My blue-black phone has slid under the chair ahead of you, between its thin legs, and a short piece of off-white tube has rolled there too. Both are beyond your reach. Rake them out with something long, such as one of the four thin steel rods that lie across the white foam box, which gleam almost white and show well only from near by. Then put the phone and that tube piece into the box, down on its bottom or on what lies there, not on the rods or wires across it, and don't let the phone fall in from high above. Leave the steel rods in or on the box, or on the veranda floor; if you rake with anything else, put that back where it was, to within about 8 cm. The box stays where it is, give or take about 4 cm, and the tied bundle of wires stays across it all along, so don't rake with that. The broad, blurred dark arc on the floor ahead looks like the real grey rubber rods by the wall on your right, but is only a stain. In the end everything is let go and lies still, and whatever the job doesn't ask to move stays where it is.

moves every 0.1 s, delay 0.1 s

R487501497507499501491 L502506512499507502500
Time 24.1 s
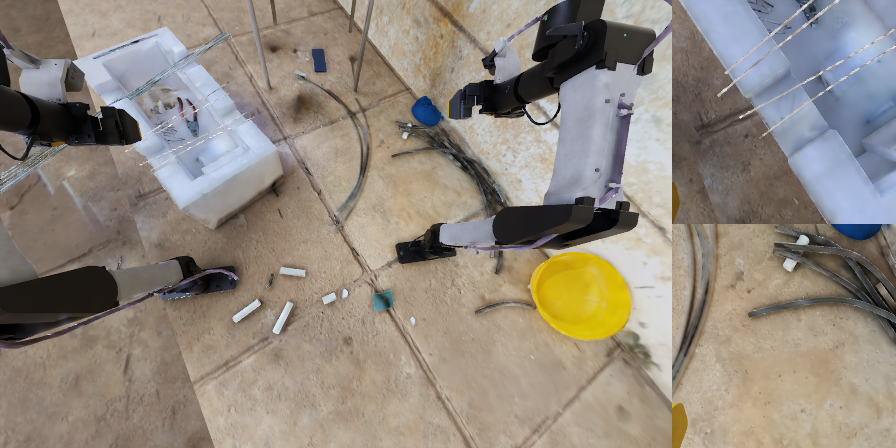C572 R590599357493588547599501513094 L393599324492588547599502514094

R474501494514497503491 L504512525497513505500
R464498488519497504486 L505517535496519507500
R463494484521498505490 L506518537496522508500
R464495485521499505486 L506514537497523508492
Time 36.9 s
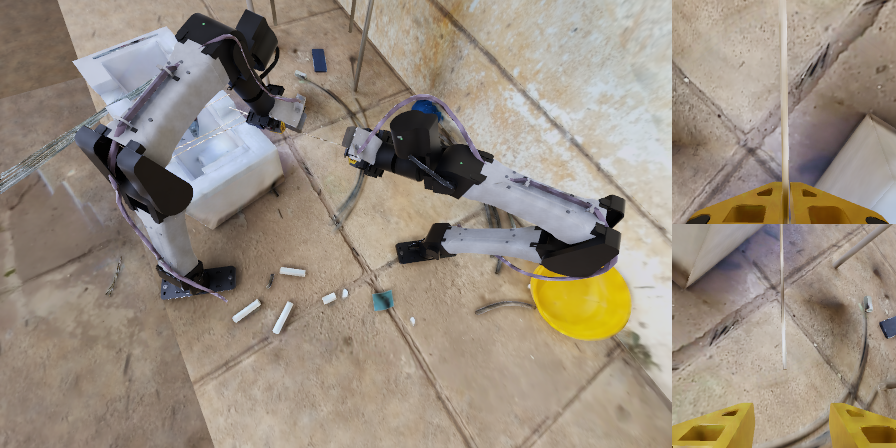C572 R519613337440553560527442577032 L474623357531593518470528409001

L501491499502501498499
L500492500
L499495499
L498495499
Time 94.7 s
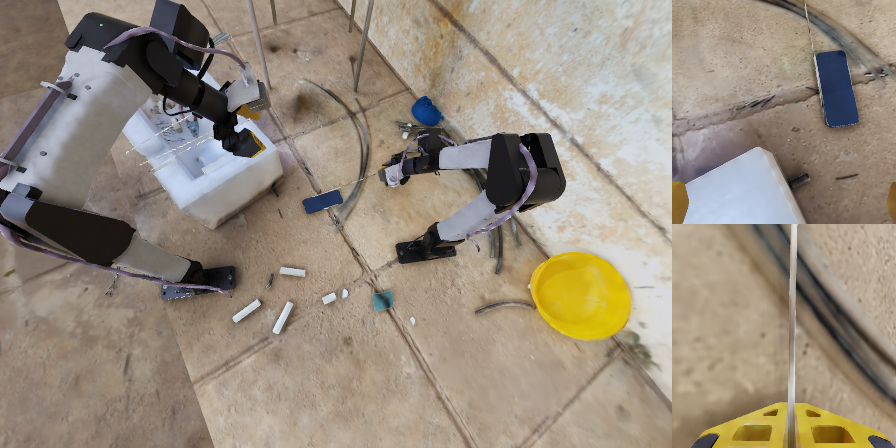C572 R555672357437573526461441571001 L465609339559579515525500403086

R497501508499505499499 L521532488497497506500
R498501506498505500499 L512520490498496505500
R497501507497507500499 L510517491499494505500
R495501509497508501499 L512520493500493506500
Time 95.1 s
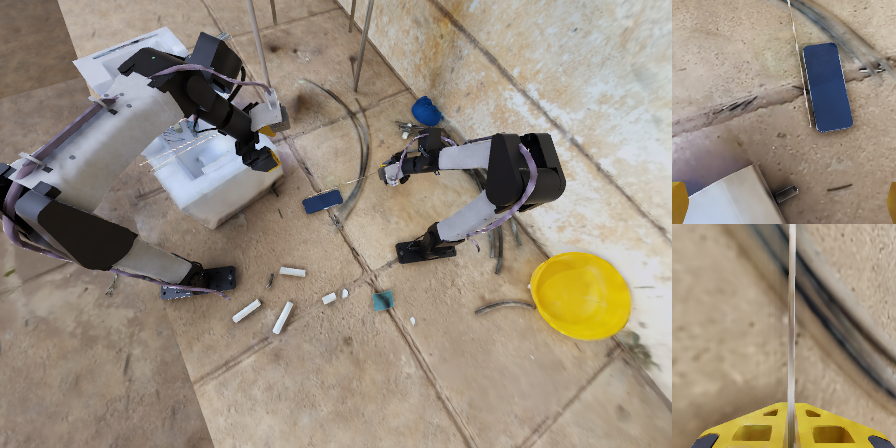C572 R555671359438573529462440571001 L472619336556582512523498403086

R494501508497508501499 L515523490499494506500
R493502508496508502499 L515528490498494507500
R492503507495508502499 L515530492498493507500
R492503507494508503499 L515529492498493507500
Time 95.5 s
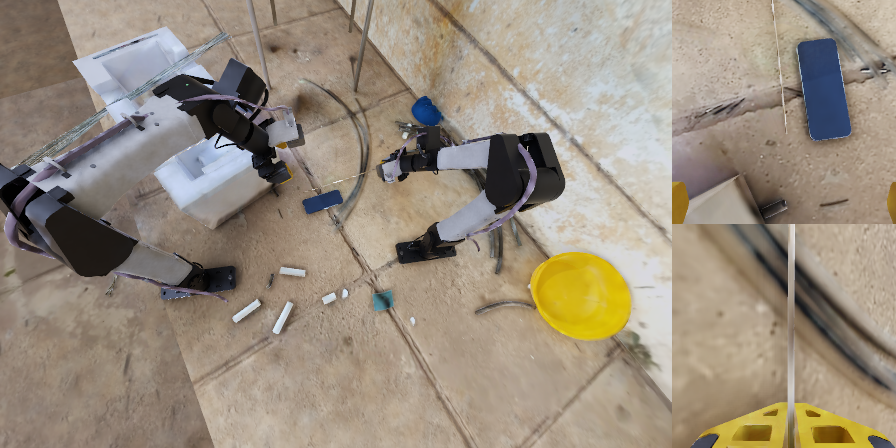C572 R555671362441573534465439571001 L479627333551585513525500403086

R491504507494509503499 L515531492497493508500
R491503509495509503499 L516536493497492509500
R491503509495508503499 L516538495496493509500
R492503505495506504514 L515543494496492510500
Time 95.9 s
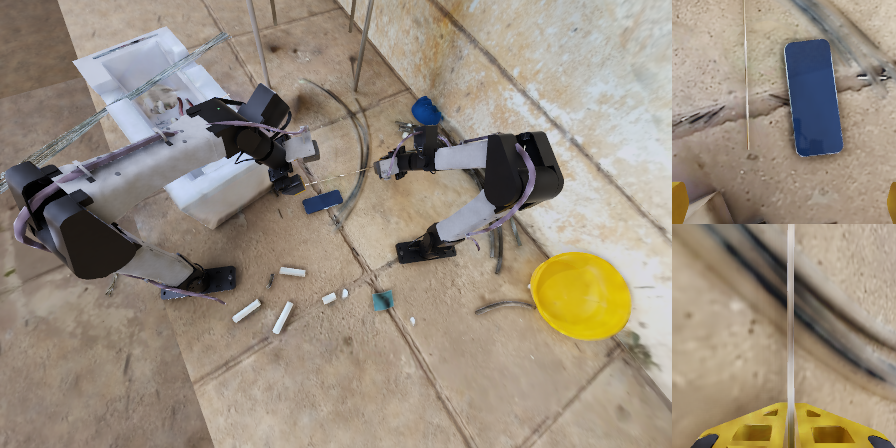C572 R554671365445574538470439574001 L487637328545588513527500404086

R493502504495504504513 L516543495497492509500
R492501503495503504509 L515539495497493509500
R490501501495502505500 L514541495497493509500
R490500501496501505500 L515542497497493508500
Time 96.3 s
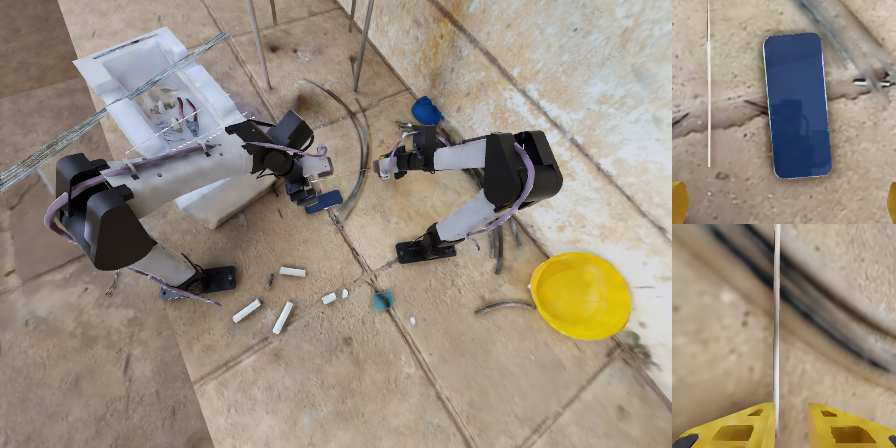C572 R555672365447575540472440575013 L494648325539591513530500405086

R489500501496500506500 L511538497498494508500
R498486496497500505500 L510540499498494507500
R507472491499500504500 L511542502499495506500
R508469492502499504500 L507536502498495505500
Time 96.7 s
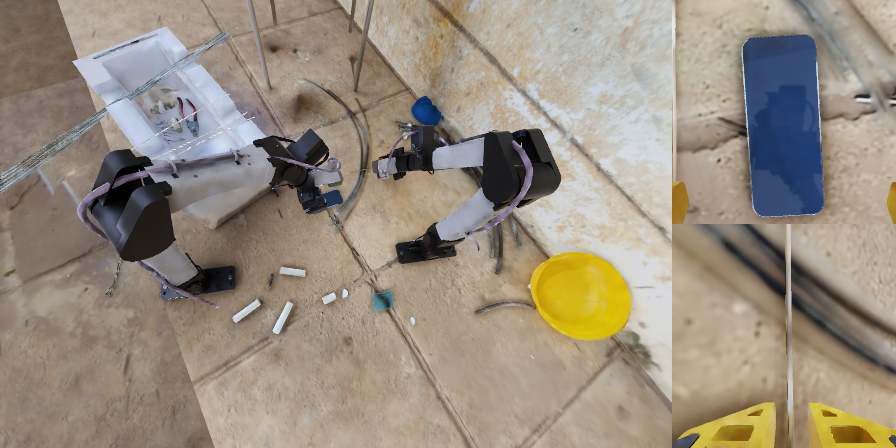C572 R555672362447578534473447580013 L500658325536592513533500406086

R507459496506499504500 L503535501498496506500
R505458490503498503500 L503532504499497504500
R504454490504498502500 L505532505500497503500
R502460499507498502500 L500527502499497504500
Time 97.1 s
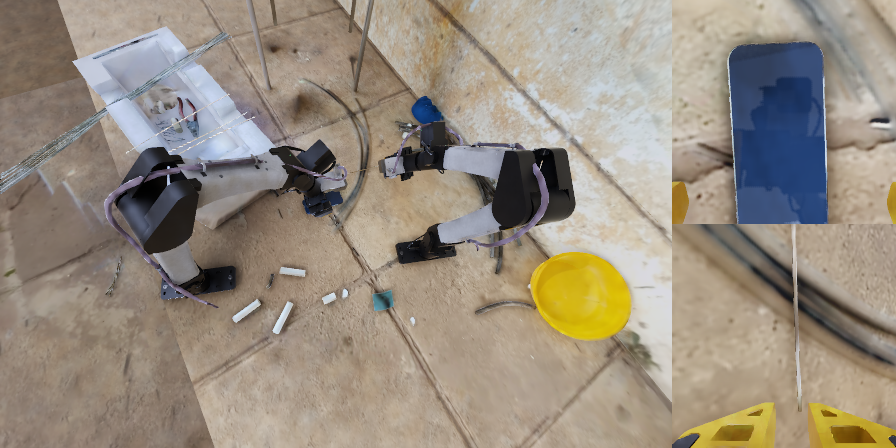C572 R557664358446577533474447581013 L503665325535593513534500406086

R501466499507499502500 L498522501499498504500
R501472496504499502500 L499517502499498503500
R501471495504499502500 L499517502500498503500
R500471499504499502500 L499517502499498504500
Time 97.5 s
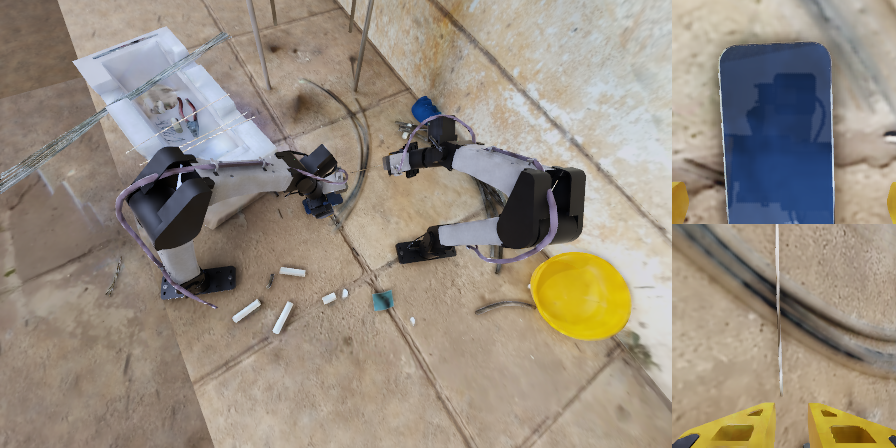C572 R557655356446576535474445579013 L504670325534593512534500406086

R500474499504499502500 L498516501499498504500
R500478499504499502500 L498514502500498503500
R500480498504499502500 L499512503500498503500
R499480499503499502500 L499512502500498503500
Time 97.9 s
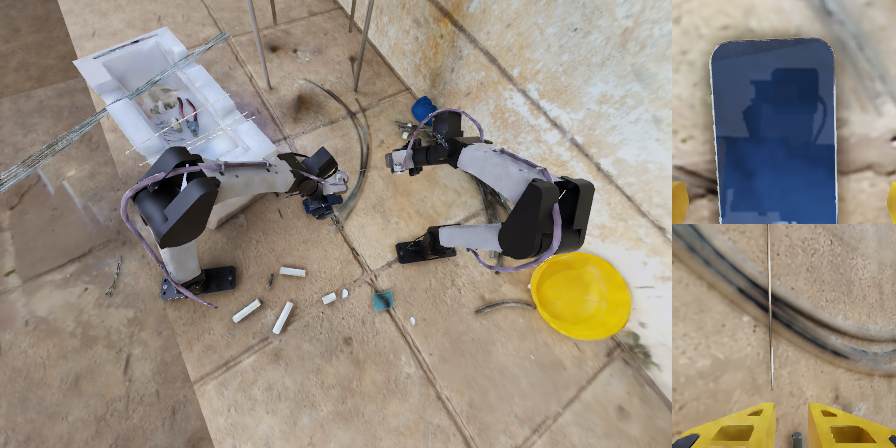C572 R558650354445576536474444579013 L504671325534593512534500406086

R499480499503499502500 L499513502500498503500
R499480499504499502500 L499512502500498503500
R499483499504499502500 L499511502500498503500
R499486500503499502500 L498511502500498503500
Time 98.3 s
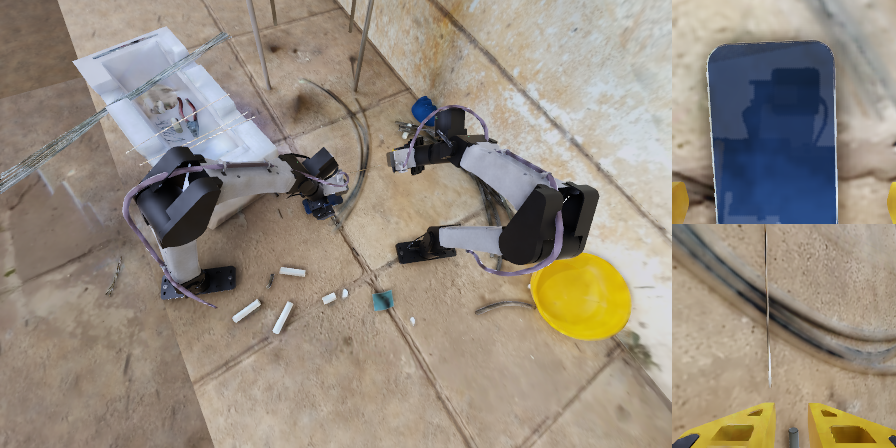C572 R558647354445576536474444579013 L504672325533594512534499406086

R499488501503499502500 L498510502500498502500
R499489500502499502500 L498510503500498502500
R499489500502499502500 L497510502500498503500
R499489501503499502500 L497509501499498503500
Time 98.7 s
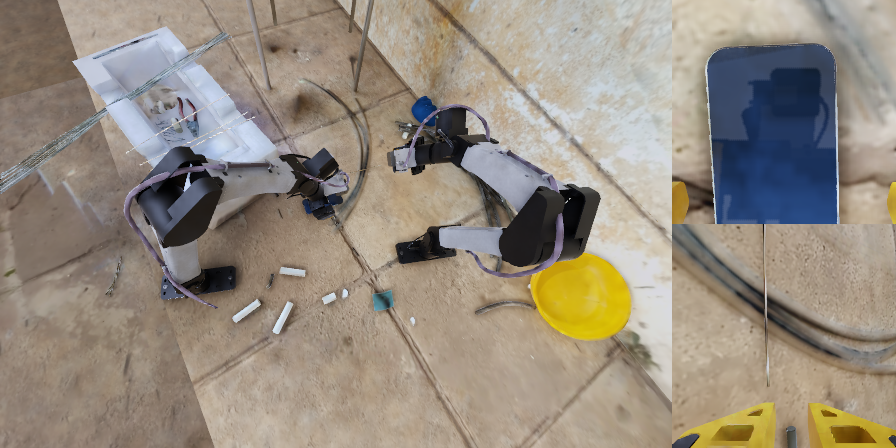C572 R558647354445576536474444579013 L505673325533594512535499406086

R499491501503499502500 L498505501
R500494501
R500497501
hold
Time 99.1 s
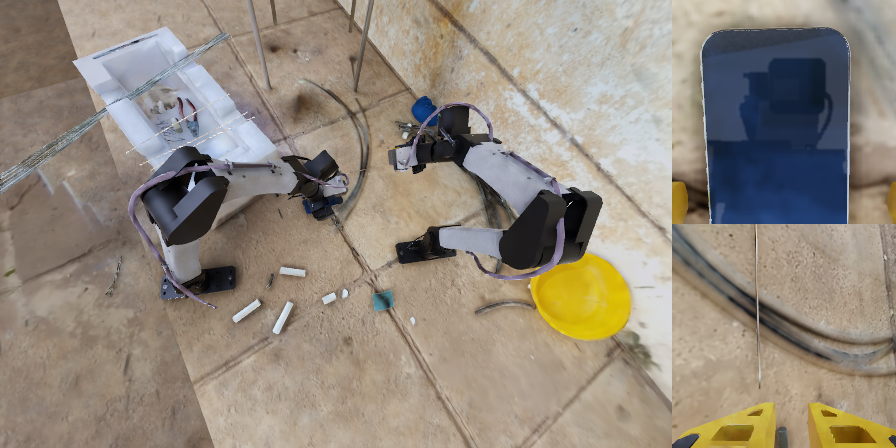C572 R557644354443574537475442577013 L504675325531594512536500407086

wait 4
L501499501
L501499501
L501499501
L501499501
L501499501
L501499501
L501499501
L501499501
L501499501
hold
L500499501501501500460
L500499501501501500460
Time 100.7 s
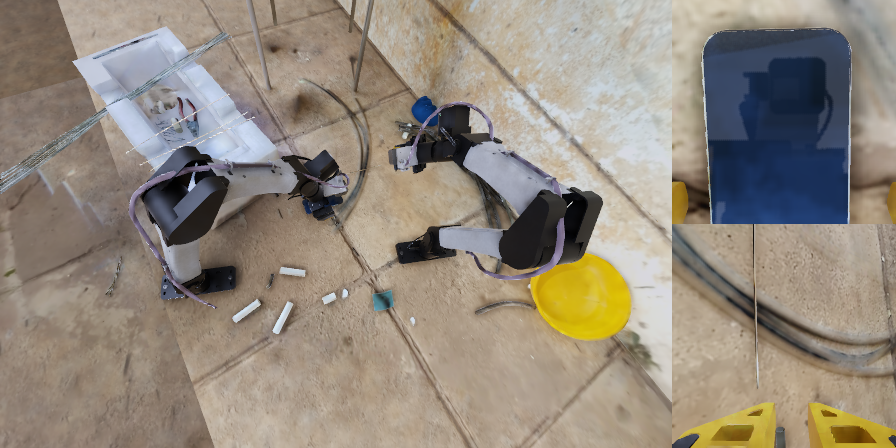C572 R557644354443574537475442577013 L504675326531594512536500407065

L500499500501501500460
L500499500500500500460
L500499500500500500460
L500500500500500500460
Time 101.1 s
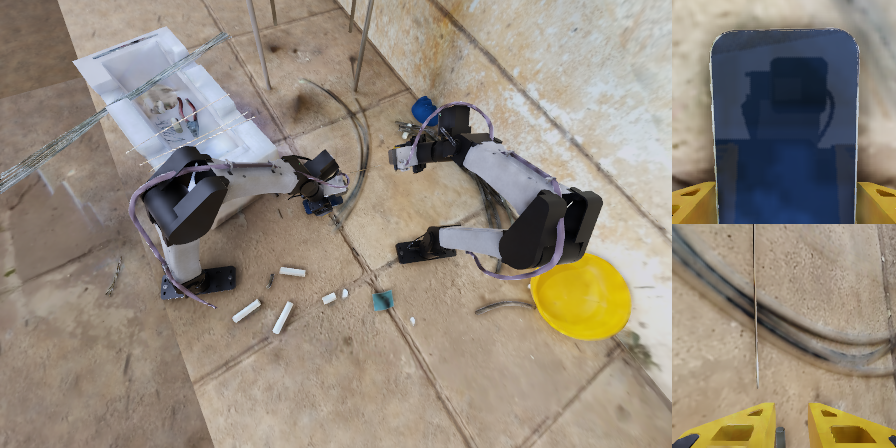C572 R557644354443574537475442577013 L504675326531594512536500407056

L496481498500498500490
L492463496500495500490
L495445496501487498490
L501429500504479495490
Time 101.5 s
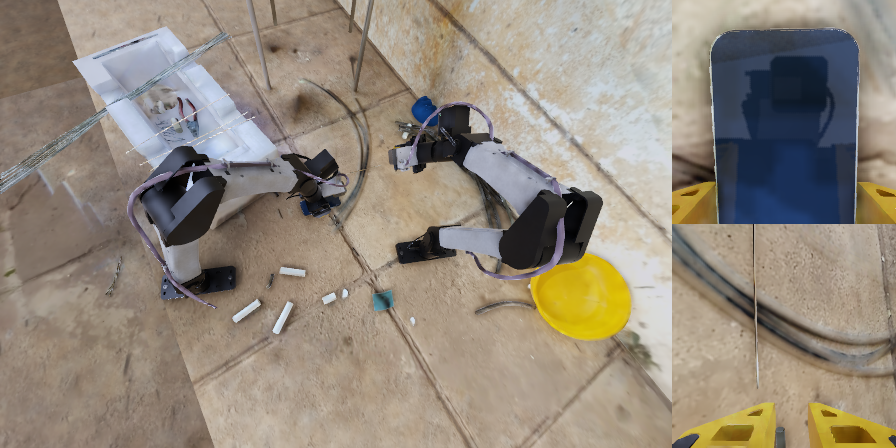C572 R557644354443574537475442577013 L499673322524597508539498408056

L510417505506474492490
L510415505507472492490
L507419504506470492490
L503424503505469493490
